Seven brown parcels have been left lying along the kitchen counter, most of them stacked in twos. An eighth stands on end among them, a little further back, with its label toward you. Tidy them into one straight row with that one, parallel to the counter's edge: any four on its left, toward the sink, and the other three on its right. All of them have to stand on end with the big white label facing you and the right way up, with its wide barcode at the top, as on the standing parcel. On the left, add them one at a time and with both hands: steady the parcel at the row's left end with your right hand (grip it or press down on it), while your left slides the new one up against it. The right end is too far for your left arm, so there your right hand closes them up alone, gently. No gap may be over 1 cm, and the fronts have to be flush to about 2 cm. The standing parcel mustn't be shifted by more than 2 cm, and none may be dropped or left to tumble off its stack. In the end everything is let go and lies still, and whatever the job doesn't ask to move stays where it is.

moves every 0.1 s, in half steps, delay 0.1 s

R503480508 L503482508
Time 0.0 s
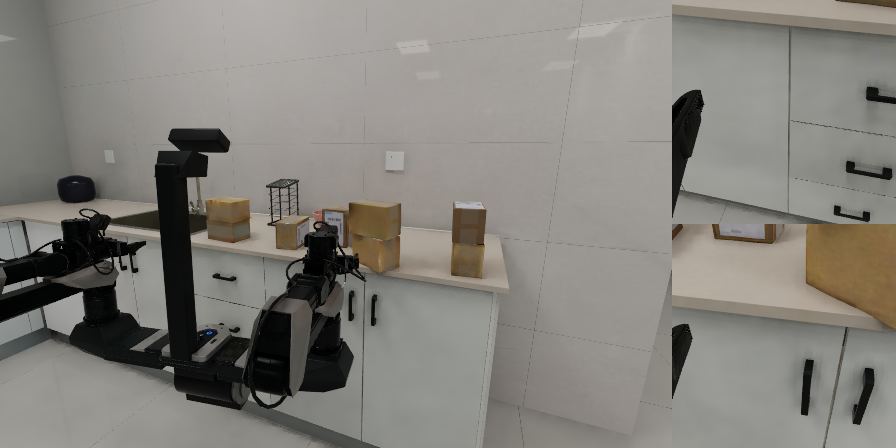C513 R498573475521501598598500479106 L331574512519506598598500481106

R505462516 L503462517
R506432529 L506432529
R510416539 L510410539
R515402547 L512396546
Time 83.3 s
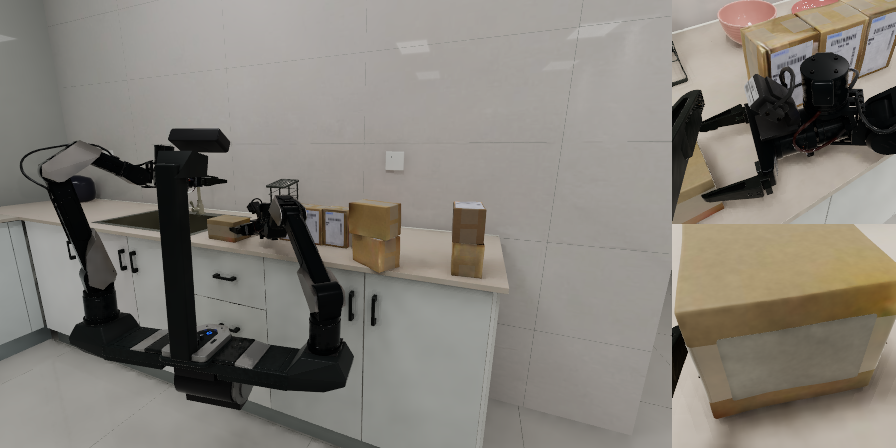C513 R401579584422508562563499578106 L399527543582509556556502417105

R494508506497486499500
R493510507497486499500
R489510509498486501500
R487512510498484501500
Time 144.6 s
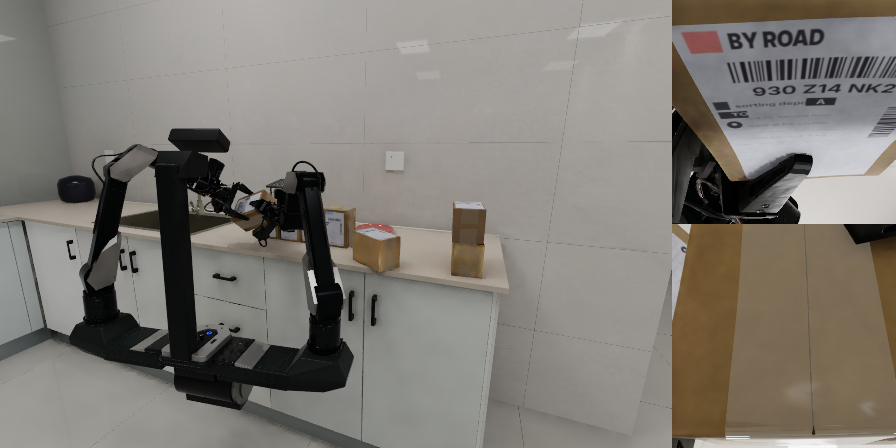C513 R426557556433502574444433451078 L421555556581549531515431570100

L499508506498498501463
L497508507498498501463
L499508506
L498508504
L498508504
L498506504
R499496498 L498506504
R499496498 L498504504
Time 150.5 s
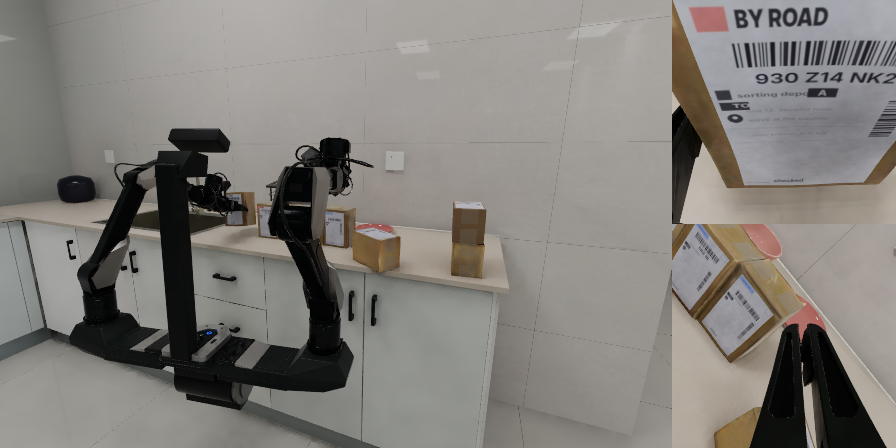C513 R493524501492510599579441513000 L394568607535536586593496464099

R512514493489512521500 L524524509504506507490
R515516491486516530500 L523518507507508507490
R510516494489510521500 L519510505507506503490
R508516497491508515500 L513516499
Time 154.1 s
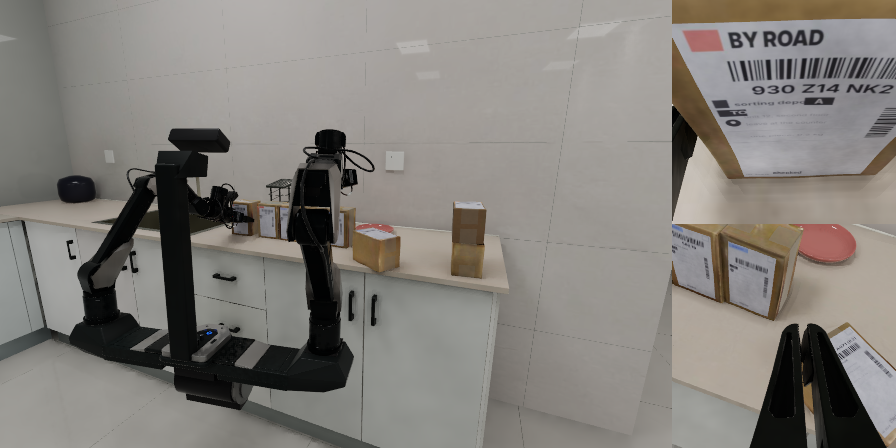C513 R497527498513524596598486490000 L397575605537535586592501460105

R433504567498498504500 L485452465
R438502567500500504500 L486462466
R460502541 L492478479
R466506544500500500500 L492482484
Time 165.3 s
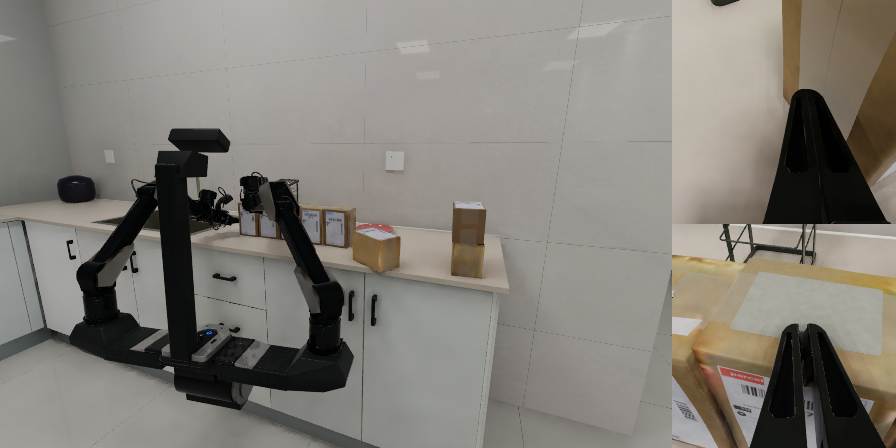C513 R430556594516513598599503484000 L397581614578531555558501418000

R497524502
R497524502493498497500
R497524502493498497500
R497524502493498497500
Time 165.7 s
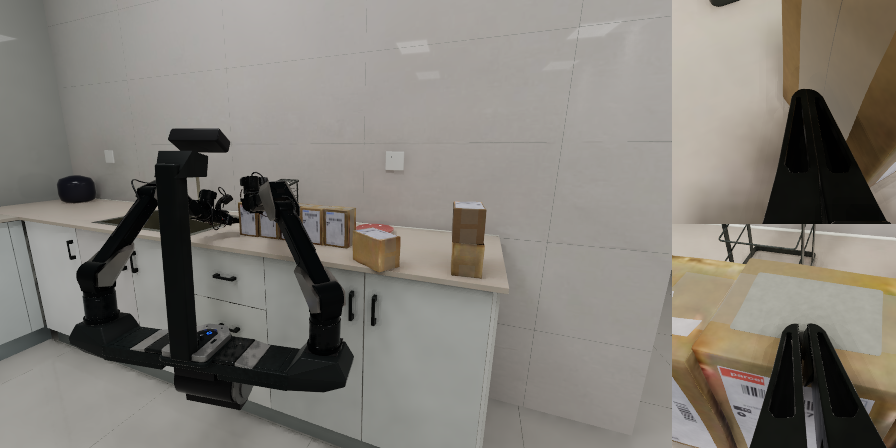C513 R430556594516513598599502484000 L397581614578531555558501418000

R497524502495498496500
R497524502495498496500
R497498502 L484498505
R497474502493498497500 L470498509
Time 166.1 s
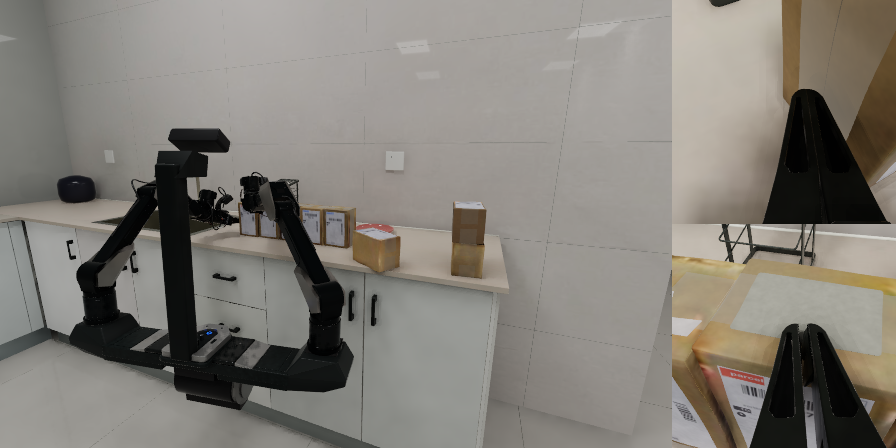C513 R430556594516514598599501484000 L397581614578531554557500418000

R499460498494496499500 L448490497
R504444495499494503500 L427484489
R517434482496486505500 L415480484504492502500
R532424468493480504500 L407482487507488503500
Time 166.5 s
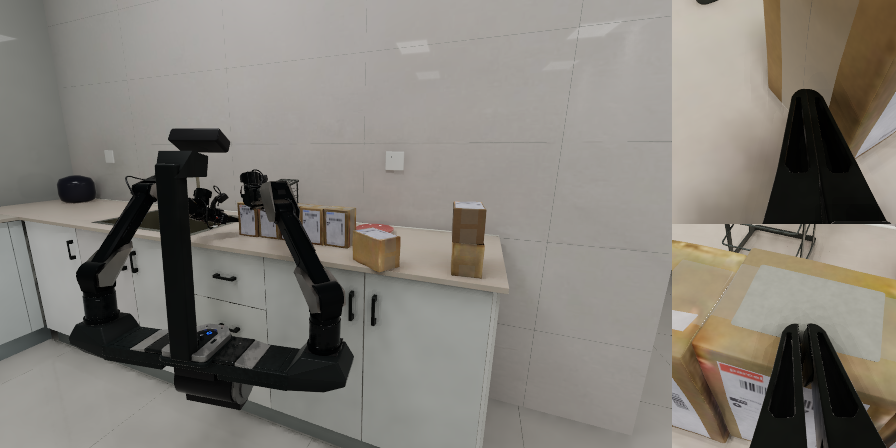C513 R429556593510524597599496490000 L391577609581529550553500415000

R555422456490482499500 L422484480511490503500
R569422452489484497500 L439482474519492500500
R553420465498490501500 L456488485515492502500
R552424470502494499500 L470484478515494505540
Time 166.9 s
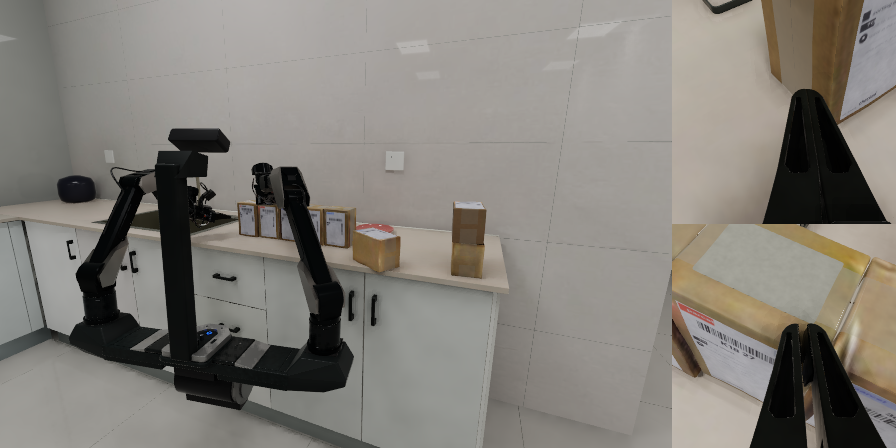C513 R439553585501539592599490503000 L384573601582523552552508415000

R550438467498490497500 L483470468518498506540
R554444466495490496500 L491464463519500505540
R563436468498494497500 L506462464519504505540
R560438468498492497500 L513466464518508506540
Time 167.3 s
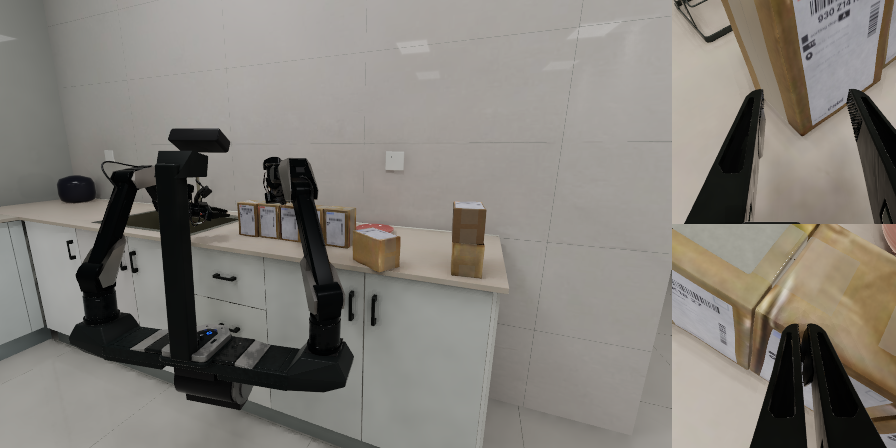C513 R448554579497551586598484513000 L387566592585519550546520414058

R559444466497490495500 L517464463517508504540
R541442479504496500500 L504478483509502504531
R545442477506496501500 L504482491507504500517
R550448467499490498500 L510478489511508498505
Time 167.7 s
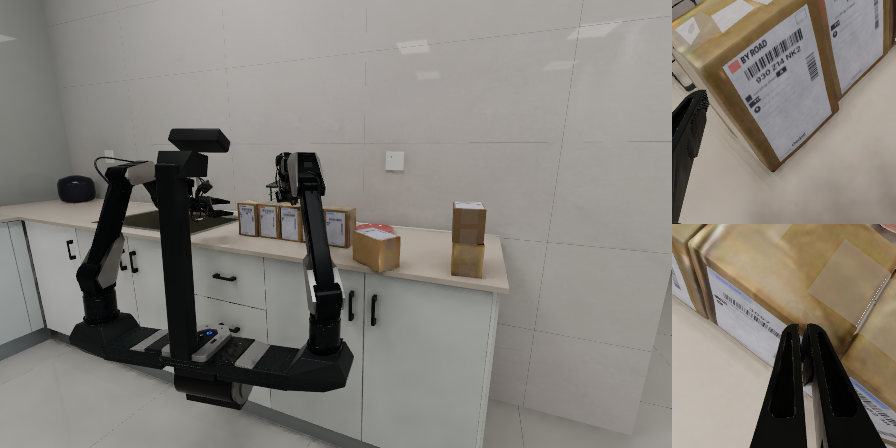C513 R456554573494560580596480521000 L393559584590515542537528411105

R568448462496490498500 L517472485512512497500
R568442462500492500500 L515468493510510496500
R567442461502492503500 L509470504508506497500
R564444458502490503500 L507472507508504497500
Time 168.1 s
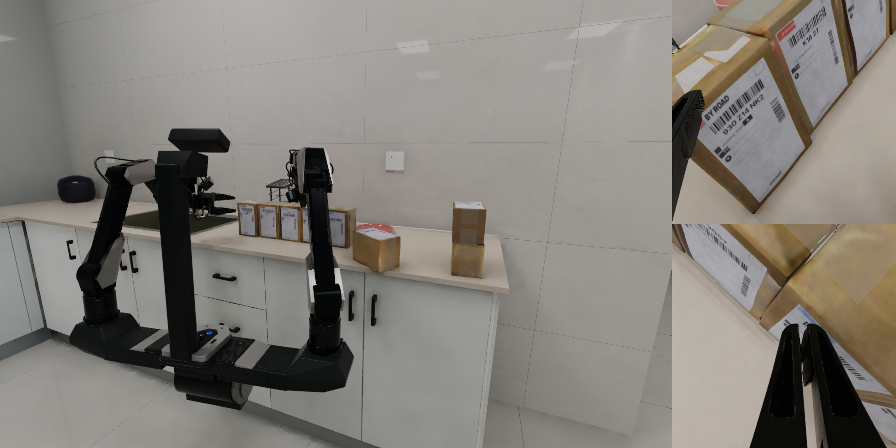C513 R469555564490570571593481532000 L399553579595510530525533409105

R566444459503492505500 L497486514
R564444458504494510500 L488498519500492500500
R564444458505494509500 L483506522498490501500
R566444459507494507500 L483506522499490503500
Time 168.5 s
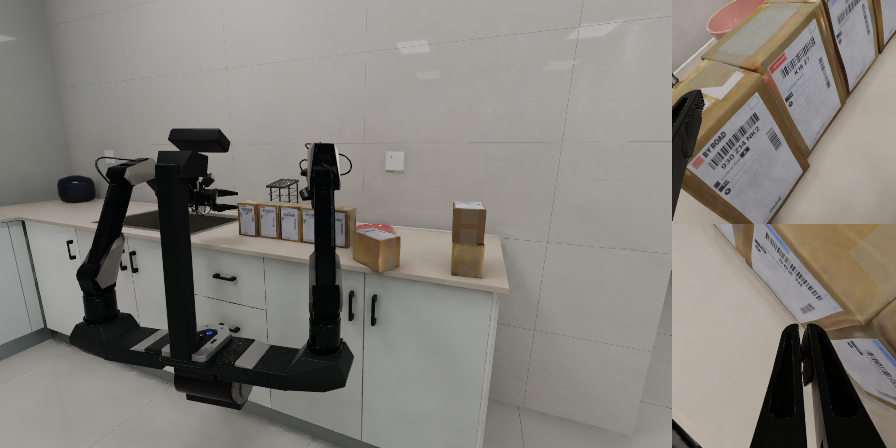C513 R480554555481576562591489541000 L401551578596508527523534409105

R566446459508496509500 L483506522501490502500
R565446460510496508500 L482504520501490502500
R566450462511498507540 L484504517500492500500
R567456461513500506540 L488504512
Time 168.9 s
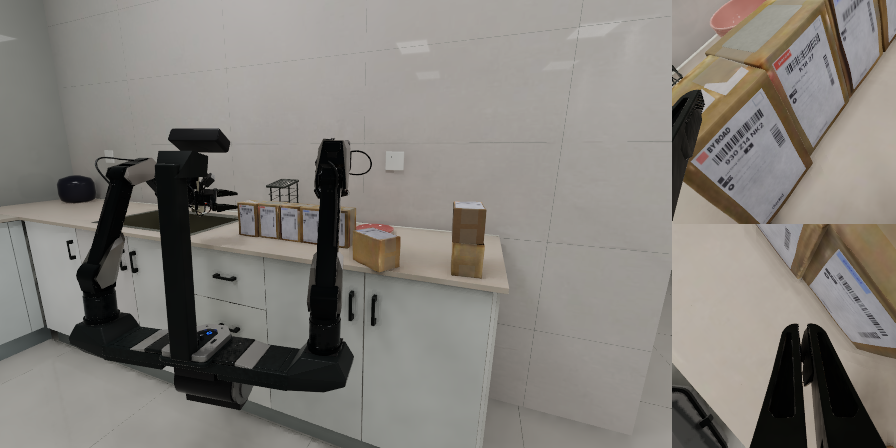C513 R491553546472577557589498546011 L400551579595509529525534409105

R567458461512500504540 L493504507
R567464461510500501540 L496504505
R568470462512500497540
R568472465511500495540
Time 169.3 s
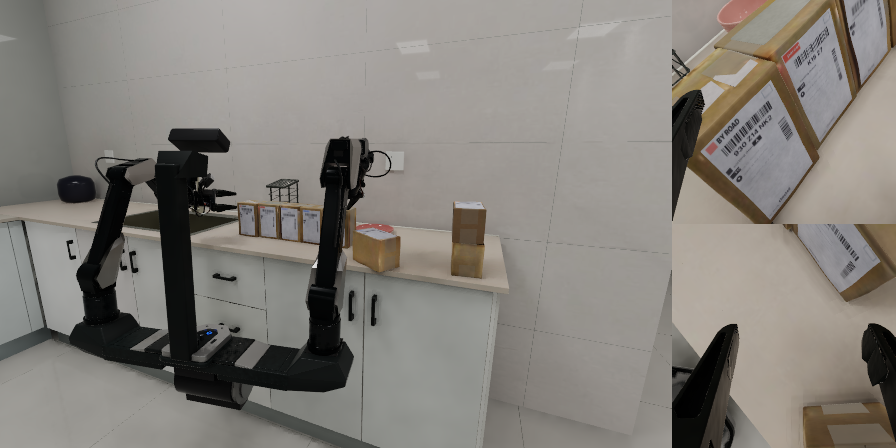C513 R504553537468577555588503548075 L399551580595509530526534410105

R565478460510500494531
R564482463509500492517
R565488460506500491505
R557490460505500490500
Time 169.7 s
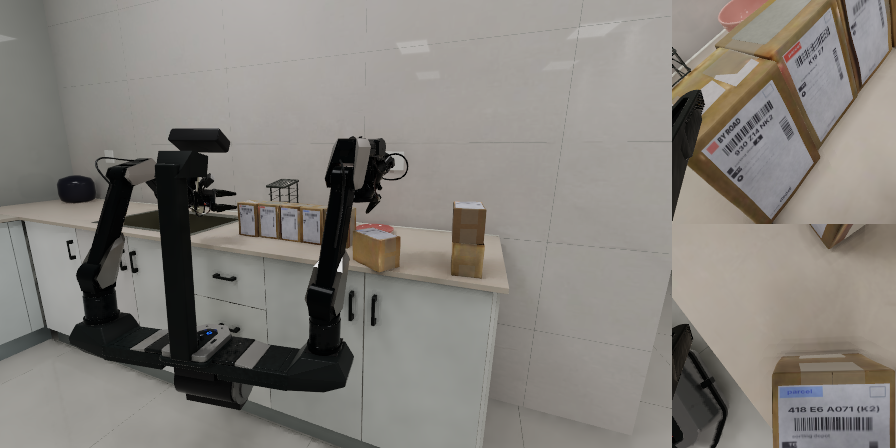C513 R515555527467579551586504550105 L399551580595509531526534410105

R552492466505500490500
R543490471505498490500
R537488480508500490500
R528482492511500491500
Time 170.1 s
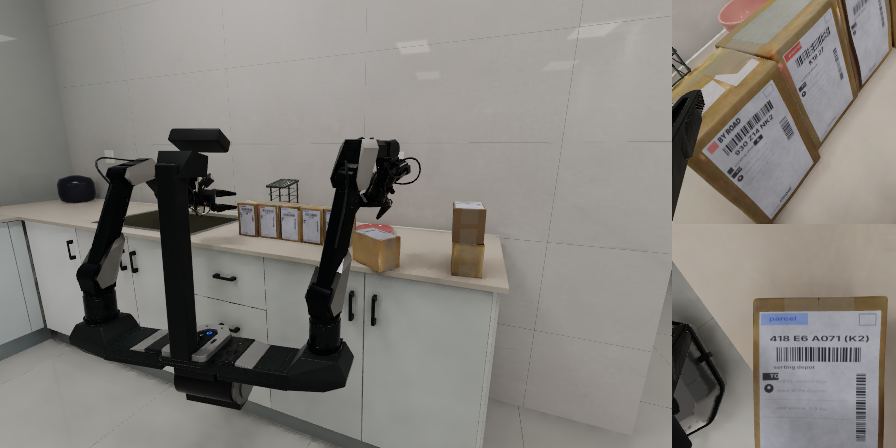C513 R522558519467582547586505551105 L399551580595509531526534410105

R522480494511500491500
R521482492508500490500
R522482494508500490500
R518482496510498489500
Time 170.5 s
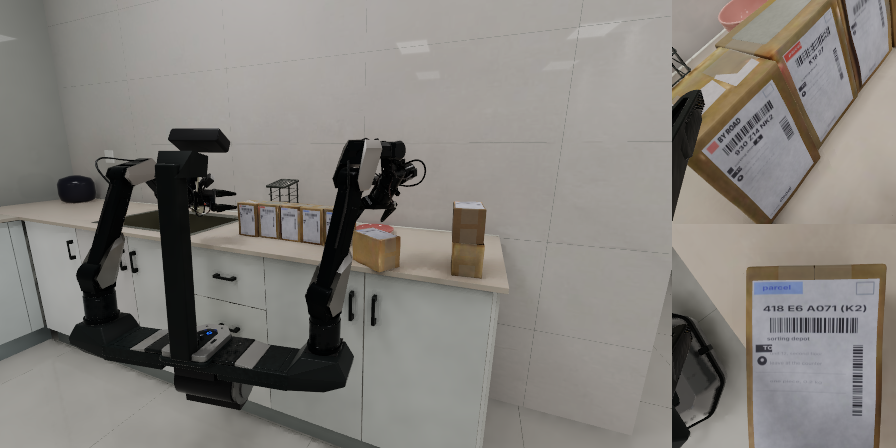C513 R524560516466582546585506552105 L399551580595509531526534410105

R520480497510498489500
R520480497510500489500
R520482497510500489500
R516480499510500489500
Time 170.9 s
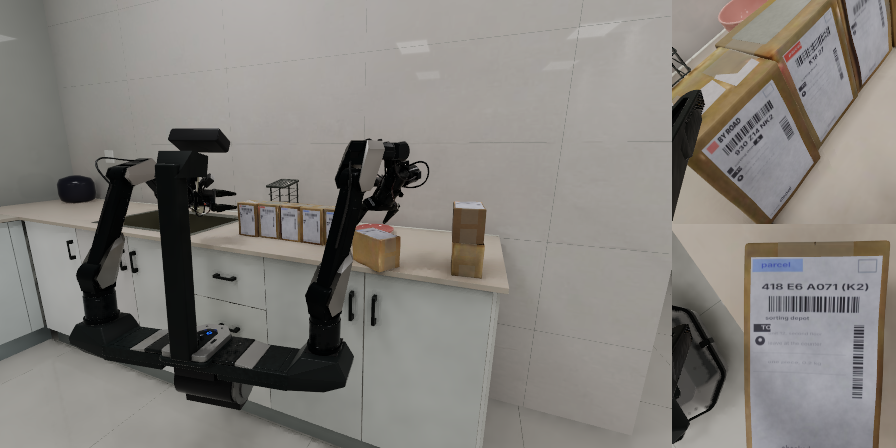C513 R526560514466583545585506553105 L399551580595509531526534410105

R514480503510500489500
R512478509512500488500
R511478510512500488500
R511478510512500488500
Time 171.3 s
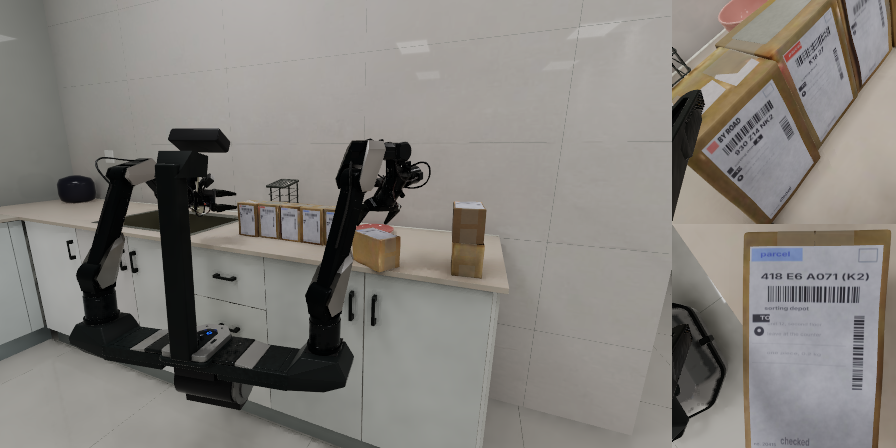C513 R526560513466583545585507553105 L399551580595509531526534410105

R510478508510500489500
R506480506509500492500
R504486502506500494500
R503494501
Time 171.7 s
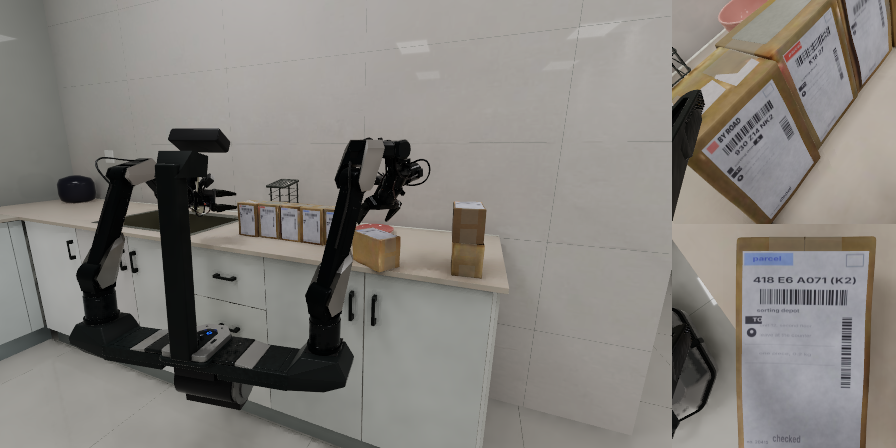C513 R527558514468582548585502553105 L399551580595509531526534410105

hold
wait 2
R501522502
R500544504500502500500
R496558500
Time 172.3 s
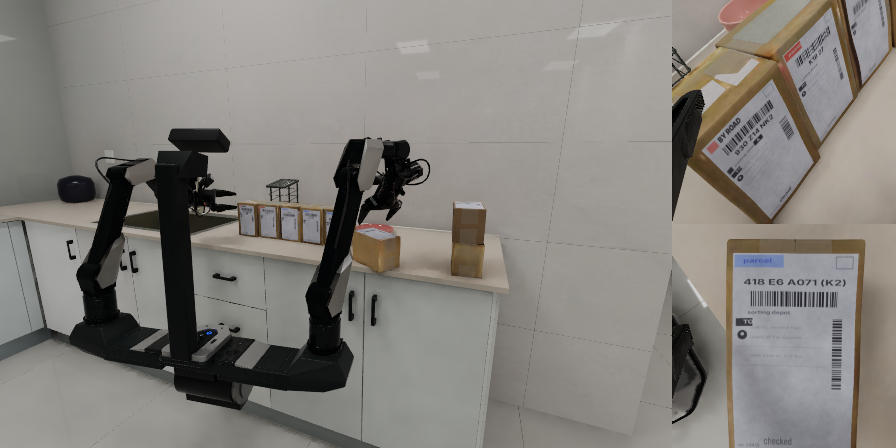C513 R528561515470582549585499553105 L399551580595509531526534410105

R494552499
R493544497
R493534500
R493528500
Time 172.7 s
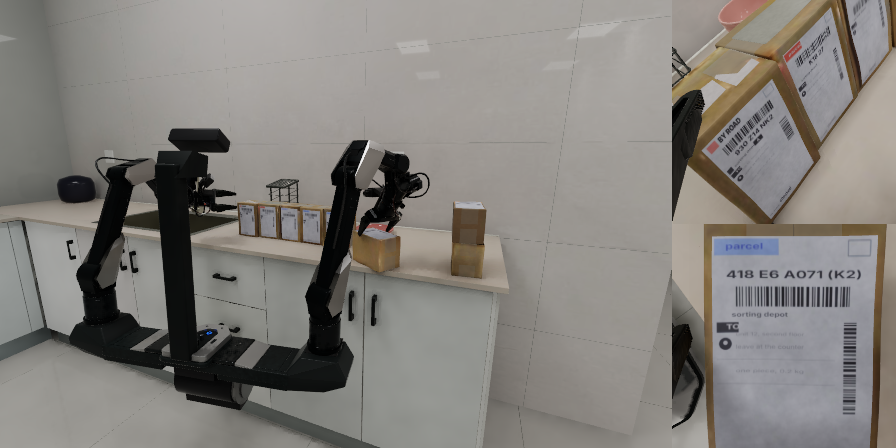C513 R528570515470582549585500552105 L399551580595509531526534410105

R494524499
R494522499
R494520499
R496518500
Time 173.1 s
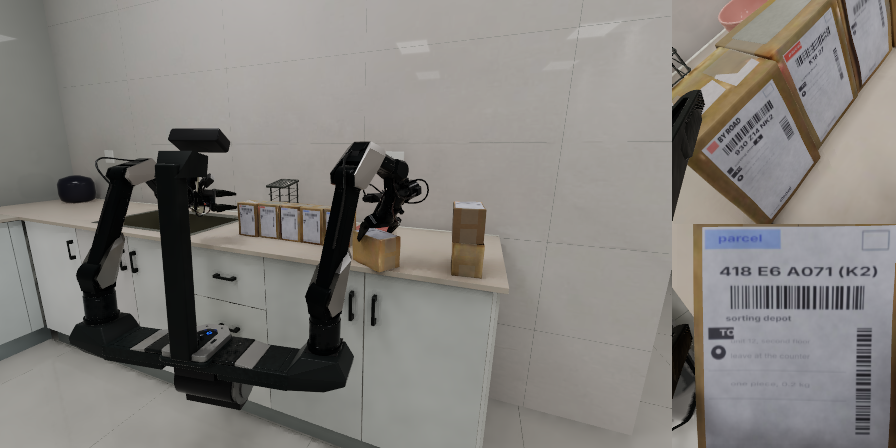C513 R528573516470582549585500552105 L399551580595509531526534410105

R497518499
R497518499
R496512498498500501460
R496506498498500501460
